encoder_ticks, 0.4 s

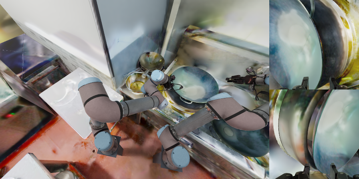R joints 34 -39 32 -60 -47 -62, 673 -691 268, 42 61 -67, -12 77 63, 38. L joints 40 -78 106 -160 -85 -73, 558 -174 268, 50 -46 -73, -24 74 -63, 38. Camera -82 24 1027, 55 10 -83, 18 -98 0
2438,1601,2413,1367,1517,1337,38,2498,1163,3250,227,1081,1221,38

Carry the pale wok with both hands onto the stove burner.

2439,1604,2412,1368,1515,1337,38,2498,1166,3249,226,1081,1221,38
